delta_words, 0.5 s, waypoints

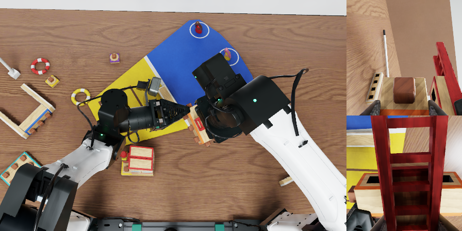R 100 653 237, -16 96 21, 45 26 -85, 31. L 48 695 276, 97 10 21, 14 -97 -18, 31. Camera 893, 3 93 36, 100 -3 0

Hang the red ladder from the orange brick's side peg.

R down 9 away 3 tipnear 1 tipright 1 close 31 L down 2 tipaway 0 close 31
